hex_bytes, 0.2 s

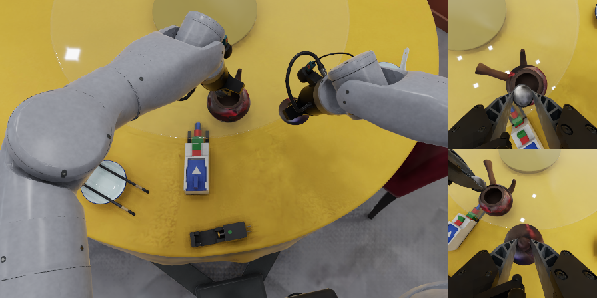R 172 694 395, -22 91 36, 86 0 51, 22. L -9 716 453, 16 95 26, 88 -2 -48, 34. Camera 856, 0 93 38, 100 0 0

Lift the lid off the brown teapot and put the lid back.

8008057FF7F97FE801EEF86286682880C80380BBAD
